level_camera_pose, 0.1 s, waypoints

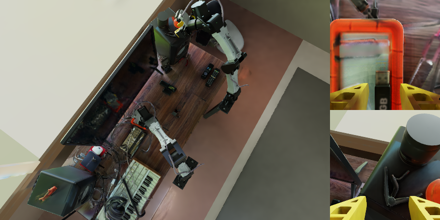R 78 880 665, -73 62 27, 32 -3 95, 41. L -155 1210 182, -37 91 18, 44 0 90, 30. Camera 1251, 0 98 20, 100 0 0
R519720416427562527532497595041 L461803295463591518544500590030

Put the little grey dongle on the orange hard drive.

R519720416427563527533497594042 L467791297458587524543496590030
